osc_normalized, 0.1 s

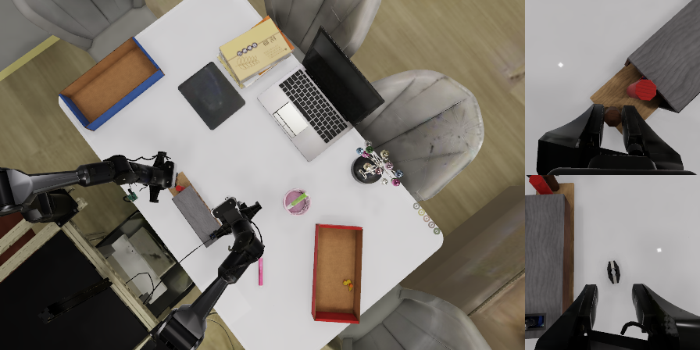R 445 -102 70, 5 50 -87, 100 -9 0, 37. L 350 108 34, 28 -30 -91, -75 -66 -1, 18. Camera 533 -142 1063, 6 7 -100, 77 -64 0

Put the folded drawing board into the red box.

[0.004, 0.011, -0.018, 0.000, -0.003, 0.008, 0.19, 0.005, 0.004, 0.006, 0.004, -0.006, -0.009, 0.92]
